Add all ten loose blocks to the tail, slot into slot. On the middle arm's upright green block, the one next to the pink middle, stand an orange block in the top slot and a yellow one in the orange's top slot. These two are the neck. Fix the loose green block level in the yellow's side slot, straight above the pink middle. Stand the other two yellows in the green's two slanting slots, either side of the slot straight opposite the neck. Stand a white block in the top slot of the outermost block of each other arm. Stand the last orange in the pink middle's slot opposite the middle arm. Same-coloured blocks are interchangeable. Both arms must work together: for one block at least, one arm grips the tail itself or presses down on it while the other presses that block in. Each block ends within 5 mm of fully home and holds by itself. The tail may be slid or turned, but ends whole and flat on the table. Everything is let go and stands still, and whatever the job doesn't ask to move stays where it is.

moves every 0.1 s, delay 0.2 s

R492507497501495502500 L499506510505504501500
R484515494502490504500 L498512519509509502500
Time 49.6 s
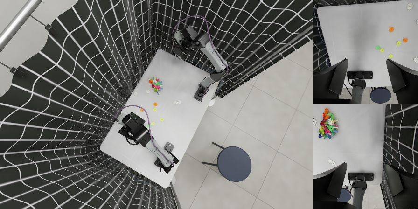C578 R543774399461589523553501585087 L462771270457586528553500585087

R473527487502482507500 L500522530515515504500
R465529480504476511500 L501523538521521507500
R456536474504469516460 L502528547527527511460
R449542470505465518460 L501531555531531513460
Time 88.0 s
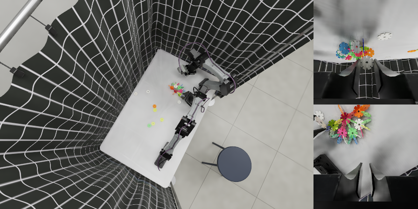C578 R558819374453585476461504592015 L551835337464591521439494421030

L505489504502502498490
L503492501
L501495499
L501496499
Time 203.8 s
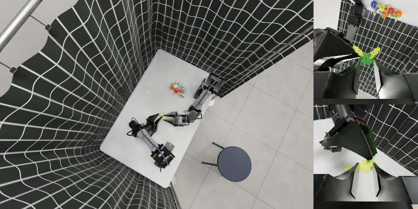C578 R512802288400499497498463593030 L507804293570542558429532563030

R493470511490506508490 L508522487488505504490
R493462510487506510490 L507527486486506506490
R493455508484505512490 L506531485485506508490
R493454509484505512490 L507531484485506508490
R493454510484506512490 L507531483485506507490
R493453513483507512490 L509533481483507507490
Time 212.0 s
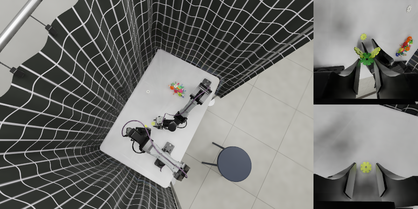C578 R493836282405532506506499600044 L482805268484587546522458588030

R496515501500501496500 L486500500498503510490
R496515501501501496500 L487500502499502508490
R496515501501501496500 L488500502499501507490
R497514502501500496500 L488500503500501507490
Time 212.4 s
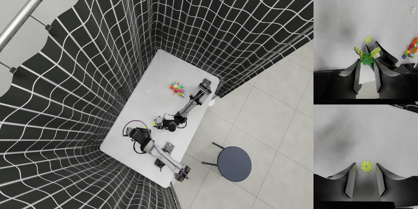C578 R493836281406533506506500600044 L481806266480587544527461588030

R499510502501500497500 L489500503500501507490
R500505501 L491499503500501506490
L493498502500500504490
L496499501
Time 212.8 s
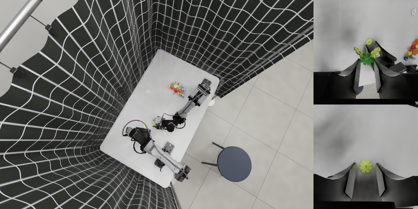C578 R492840282407536506506499600044 L479806267477587544529463588030

L498499501
hold
hold
hold
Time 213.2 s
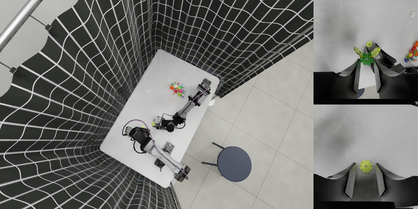C578 R492840282407536506506499600044 L478806267475586544530463588030

hold
R499503500
R499507501500501500500
R498507501
R498506500
R498503499
R499505500499501501500
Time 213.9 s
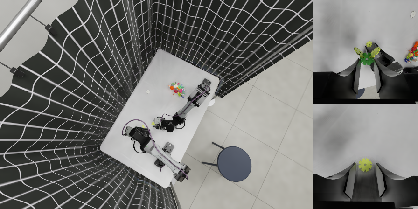C578 R493843282407537507506497600044 L478806267475586544530463588030

R500507502500501500500
R502510503501500499500
R503510504
R503509504
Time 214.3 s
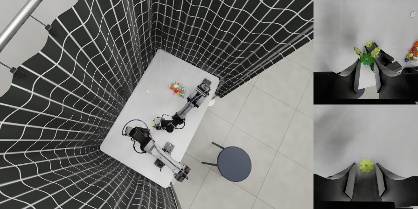C578 R492843282407537507507498600044 L478806267475586544530463588030

R503509504
R503510504
R503510504
R503509504
R503509504
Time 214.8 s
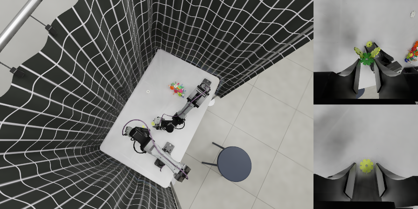C578 R492843281407536507507499600044 L478806267475586544530463588030

R504509505503500498500
R504509505503500498500
R504509505503500498500
R504509505503500498500
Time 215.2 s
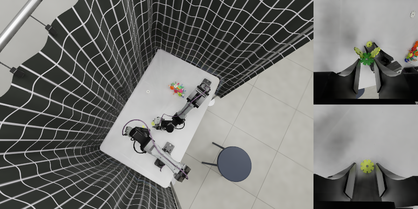C578 R492843281407536507507500600044 L478806267475586544530463588030

R504509505503500498460
R504508505503500497460
R504508505503500497471
R504508505503500497471
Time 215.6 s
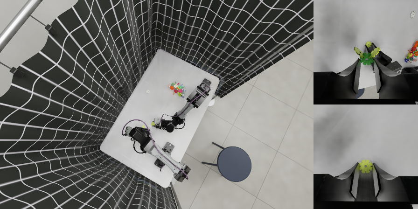C578 R492843281407535507507500600030 L478806267475586544530463588030

R505508505503500497471
R500495502500501501490
R495482499497502505490
R496477500497502505490
R497472500498502504490
R497462500500501504490
R496451500503500505490
R502444504512496506490
R507438505518493509490
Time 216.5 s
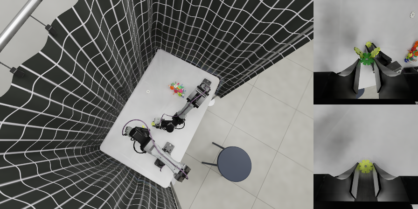C578 R492843282407536507507497600030 L478805267475586544530463588030

R516434508526490510490
R524437512533488511490
R527437510536487512490
R526436510536487513490
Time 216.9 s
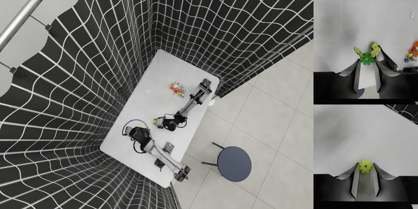C578 R497835287406534506496471595030 L478805267475586544530463588030

R524434510536488514490 L507502505500497494490
R524433510535489515490 L514504511501494488490
R525434510535490515490 L524508519500490480490
R526435511536490515490 L531510525499486474490
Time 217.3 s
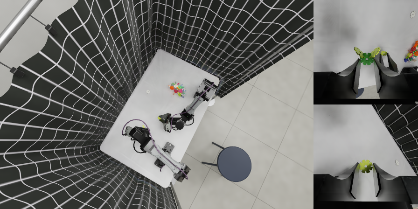C578 R507828291404529503482433572030 L479806269478587544527463589030

R526436512535491515490 L541511532496482468490
R527437513535492515490 L547512538493478463490
R525440511530494514490 L551513540488475462490
R524444510526495514490 L552514540483473463490
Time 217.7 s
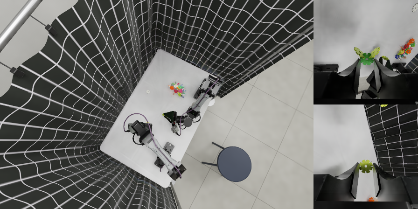C578 R516820296402522499479408533030 L489810278497593537507463593030

R517453507519497513490 L549512534481474468490
R511462505515498512490 L544510530480475473490
R503472501507499510490 L537507522481478478490
R498479498501500508490 L532506517482481482490
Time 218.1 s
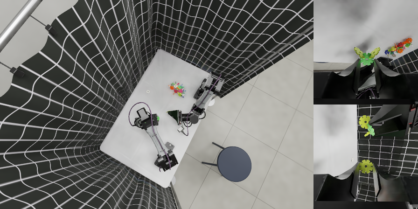C578 R522814298401516497484401501030 L504815292519596523479481596030

R497482497496501507490 L525505510484486486490
R498482497494501506490 L520504505487490489490
R500479497492501506490 L514502500490493491490
R500478498492501506490 L510501495493495493490
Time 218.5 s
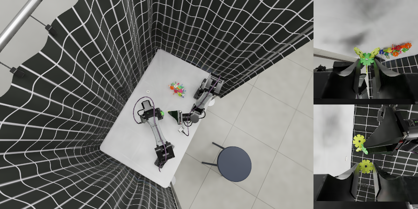C578 R521814298401514497486401492030 L510817299527595514465496593030

R500479499492501505490 L508500493495497494490
R500480499492501505490 L508500492495499495490
R500481499492501505490 L508500492496499495490
R500483500493501504490 L508500492496499495490
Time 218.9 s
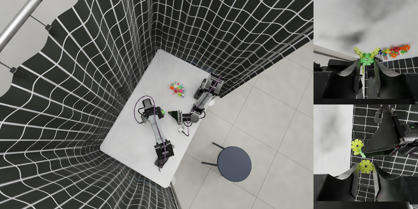C578 R521813298401513496487401493030 L511818300528595513461499592030

R500485500494501503490 L507501493496500495490
R500489500496501502490 L505501495497500497490
R500495499 L503502496498500498490
R499499498 L501502498
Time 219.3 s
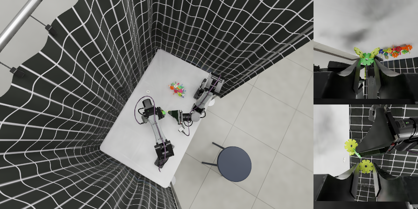C578 R521809298401509497491400499030 L513817299531594510461503592030

R499499498 L501502499
R499500497 L500502499
R499500497 L500502499
R499500498 L500502499
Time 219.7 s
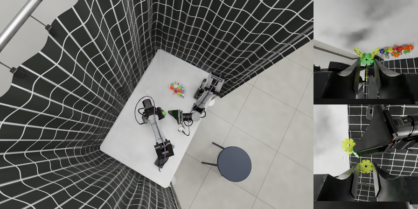C578 R521809298400509497491400500030 L513817299532594510461504592030

L500502499
L500502499
L500502499
L500502499
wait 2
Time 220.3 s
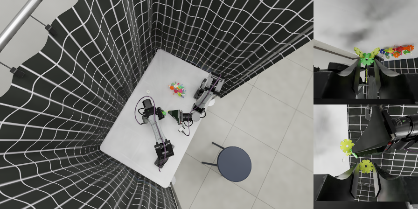C578 R521808298400509497491400500030 L513817298532594510461504592030

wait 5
R499504498
R497506497500499499490
R496508497499499499490
R496507497
R496506497
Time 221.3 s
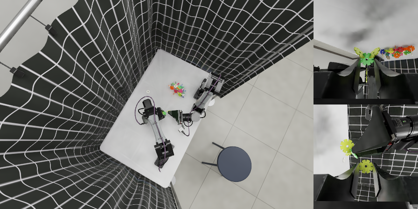C578 R521809298400509497491400499030 L513818298532594509461504592030

R496503498
R497501499497499500490
R497500499497500500490
R498500500497500500490
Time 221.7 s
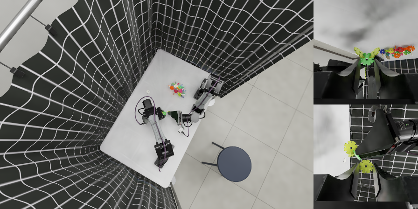C578 R521811297401510496490401498030 L513818298532594509461504592030

R498500500497500500490
R499502500
R499501500
hold
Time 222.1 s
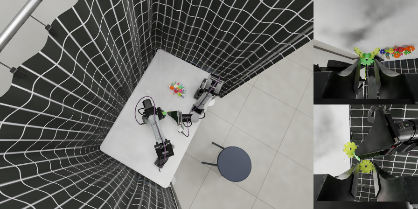C578 R520810297401510496490401500030 L513818298532594509461504592030

hold
hold
hold
R499501501
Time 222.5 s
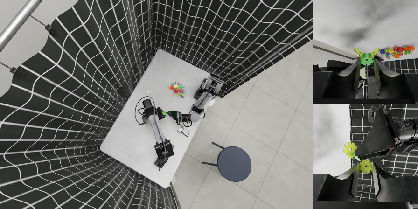C578 R520810297401510496490401501030 L513818298532594509461504592030

R499501502
R498502501
R498503500
R498504500
R498503499
hold
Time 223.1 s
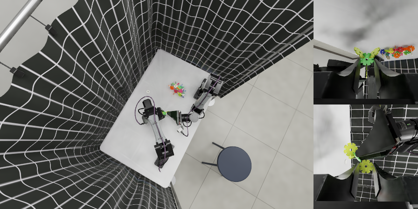C578 R519811297401511496489401501030 L513818298532594509461504592030

hold
hold
hold
R499500500
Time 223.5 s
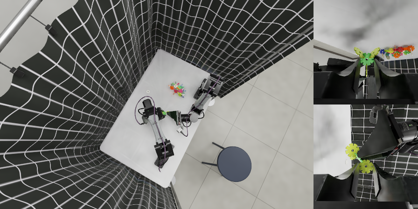C578 R519812297401511496489401501030 L513818298532594509461504592030

R498501499
R498501499
hold
hold
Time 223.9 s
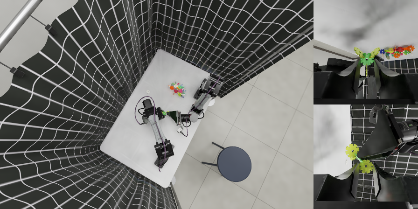C578 R519812297401510496490401501030 L513818298532594509461504592030

hold
R499501500
hold
R499502500 L501499500
R499503499 L502498501501500499490
R499507498501498499490 L507493503503501496490
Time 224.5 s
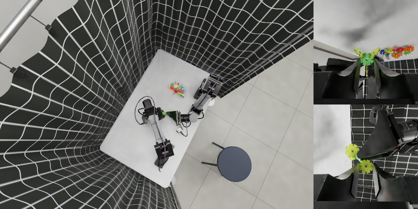C578 R518812297401510496490401501030 L513818298531594509461504592030

R499511496502497497490 L511489506505501493490
R498518493504494495490 L520479511509502488490
R498527490506491492490 L529469515512503483490
R499532488507490490490 L534463517514503480490
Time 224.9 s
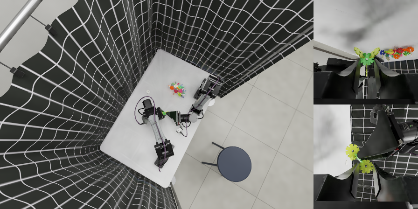C578 R518813296401510496490401501030 L513818298531595509461504592030

R500536487507488489490 L539456519517504477490
R500535487507488489490 L538456519517504477490
R501535487507488489490 L538457519516504478490
R500529489506490491490 L532464516514503481490
R500524491505492493490 L526470513511502484490
R500519493504494494490 L521477511509502487490
R500514495503495495490 L517481509507501490490
R500513495503495496490 L516483509507501491490
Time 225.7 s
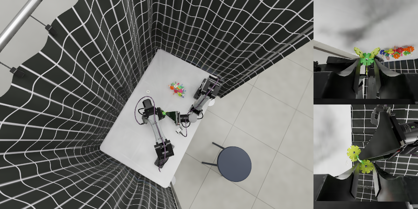C578 R517813296401510496490401501030 L513818298531595509461504592030

R500509497502497497490 L513486507505501492490
R500507498502498498490 L510489505504501494490
R501505499501498498490 L509491504504501495490
R501502500500499499490 L507493503503501496490
R501500501500500500490 L505495502502500497490
R501498502499501500490 L503497501501500498490
R501496503499502501490 L501499500500500499490
R501496502
R501496502
R501496502 L501498500
R501496502 L501498500
R501496502 L501498500
R501496502 L501498500
R501496502 L501498500
R501496502
R501496502
R501496502
R501496502
R501497501
R501497501
R500497501
R500497501
hold
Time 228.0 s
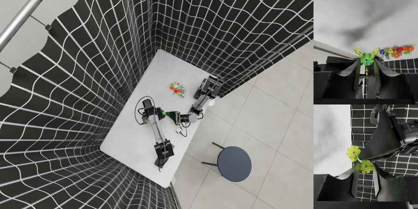C578 R518813297401510497490400501030 L513818299532594510461504592030

hold
L500501498
L500501498
L500501498
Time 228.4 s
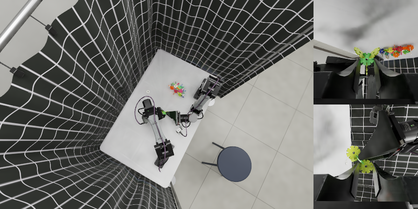C578 R518812297400509498491400502030 L513817299532594510460503592030

L500501498
L500501498
L500501498
L500501498
L500501498
L500501498
R501503499501498499490 L499500501501500501490
R502507498502498498490 L497498503502499501490
R502507498502498498490 L498498503502499501515
R502507498502498498490 L498498503502500501515
R501507499502498498490 L498498503502500501514
R501508499502498498490 L497498505503500501500
R501509499503498498490 L497498506503500501500
R501509499503498498490 L497498506503500502500
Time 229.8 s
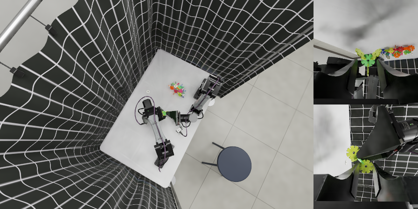C578 R518812297400509498491400502030 L513817298533594509461505592044

R501509500503499498490 L497498506503500501500
R501508501503499498490 L496494505503500501500
R501508501503500498490 L495490503
R501508502503500498490 L494483501
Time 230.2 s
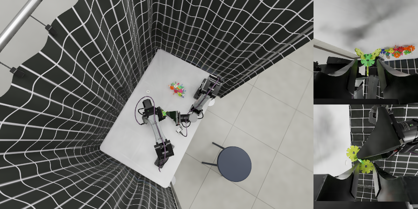C578 R518812296400509497491400502030 L513817298533594509460505592044

R501507502 L493479497
R505513511504501491490 L491474494
R509519520506501484490 L491473491500502500500
R514517531504503476490 L490473486502505502500
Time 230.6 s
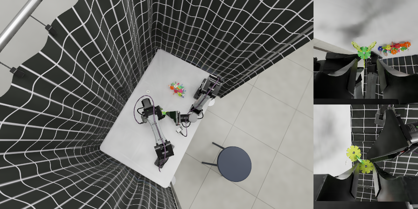C578 R518814297401512496488401500030 L511811300531594513460501592044

R517513539500505472490 L489474482504508504500
R519512545495510465490 L490478482505508505500
R521512544492513461490 L491478484506507506500
R522509540488516460490 L494483487505505505500
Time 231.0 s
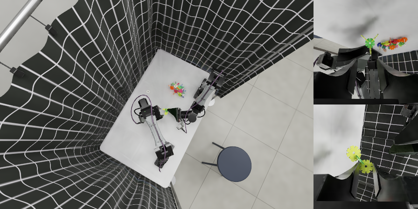C578 R522818306407536499464407500030 L507805298531594514463499593044

R525509539485518459490 L496488490503504505500
R527509537483519460490 L497493492502503504500
R527506534481520462490 L497494494501502504500
R526503529479521466490 L497494495502502504500
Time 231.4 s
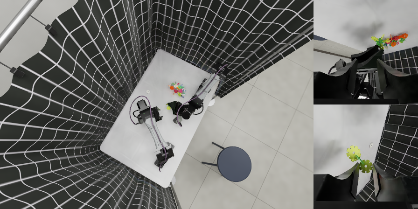C578 R525819318427568506434428522030 L507802296530594515466496594044

R525499524477522468490 L497494496502501504500
R523497520476523470490 L497495496502501503500
R522497518475524471490 L498496497
R521499516475524472490 L498499499
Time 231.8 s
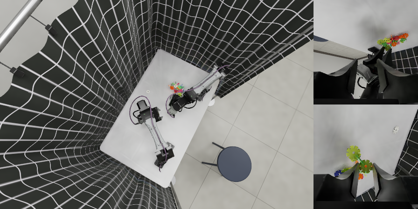C578 R529821328454589504426459553030 L506801295528595516467494594044

R520500514475524472490 L499500500
R519498512474525474490
R517496510473525476490
R516494510473526477490
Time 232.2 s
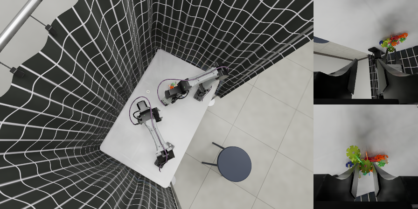C578 R532822336477597492440492579030 L506800294527595516468493594044

R515493509472526478490
R513492508472527479490
R513491507472527480490
R512490506471528481490
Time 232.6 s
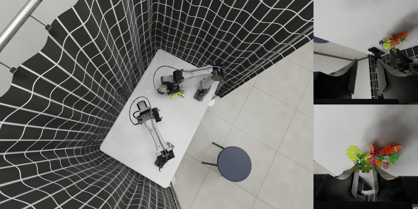C578 R535823343492596472469524592030 L506800294527595516468493594044

R511489507471528482490
R510489507471529483490
R509489507471529483490
R509490505472527485490
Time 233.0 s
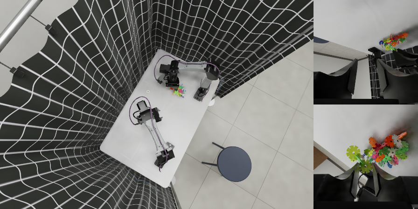C578 R538824350496587451506549587030 L506800294527595516468493594044

R509492504474524486490
R509495500477520488490
R510497498479517489490
R510499495482513490490
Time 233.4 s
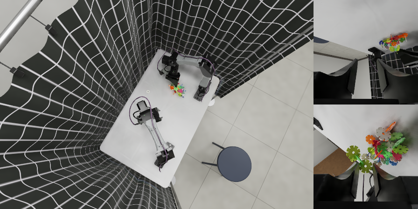C578 R538825356489576436534563570030 L506800294527595516468493594044

R509500494485510492490
R508498492488506494490
R506495492491504495490
R503493493493502497490
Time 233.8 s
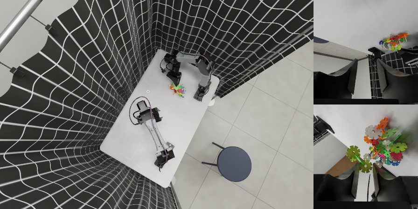C578 R540827357486570430545568558030 L506800294527595516468493594044

R503493494494502497490
R503493494494502497490
R503493494494502497490
R504494494494501497490
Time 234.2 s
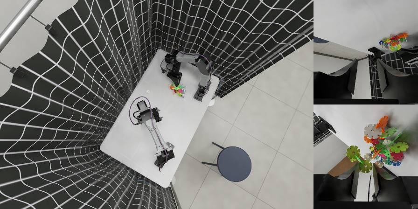C578 R540827356486569429545568557030 L506800294527595516468493594044

R504495495495501497490
R504496497497500498490
R503497498
R502499499
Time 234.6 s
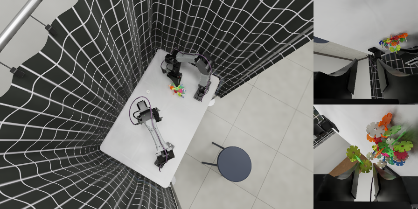C578 R540826355486566426548570553030 L506800294527595516468493594044

hold
hold
hold
R500504501
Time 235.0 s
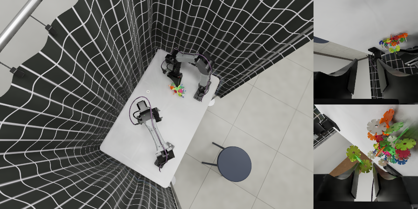C578 R541825355487565425549570553030 L506800294527595516468493594044

R500507501
R499509501
R499512501
R498513502
R497513503503499502490
R495511504504499504490
R494510504504499504490
